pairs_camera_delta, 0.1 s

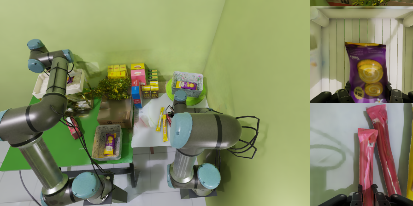R 158 112 1208, 2 50 86, -100 7 -2, 18. L -655 -154 1147, 2 56 83, 16 82 -55, 57. Camera 1098, -2 -56 -83

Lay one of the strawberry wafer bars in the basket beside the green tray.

R: position x=+1 y=-9 z=-21 rotation rx=+0.0 ry=+0.0 rz=+0.1 grip=+1 | L: position x=+0 y=+6 z=+8 rotation rx=-0.1 ry=+0.0 rz=-0.1 grip=+1
